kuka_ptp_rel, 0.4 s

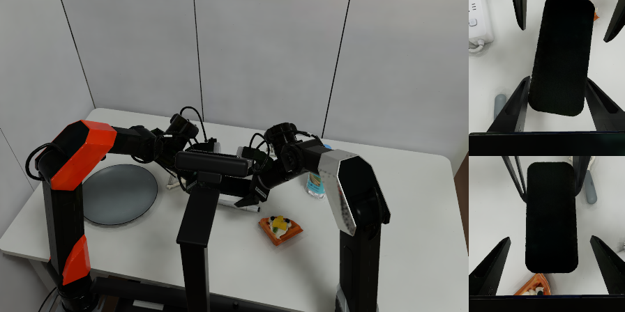R joints 37 106 -79 29 33 -46, 274 -29 121, 0 72 -69, 100 1 1, 94. L joints -38 101 -67 15 -29 35, 274 46 118, 13 -71 -69, -98 -18 -1, 61. Camera -412 -166 945, 69 16 -71, 22 -98 -1

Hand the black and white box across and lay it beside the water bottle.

R: PTP_REL {A1 -0.13, A2 0.09, A3 -0.32, A4 0.31, A5 0.41, A6 -0.43}
R: GRIP(90.4)
L: GRIP(20.2)
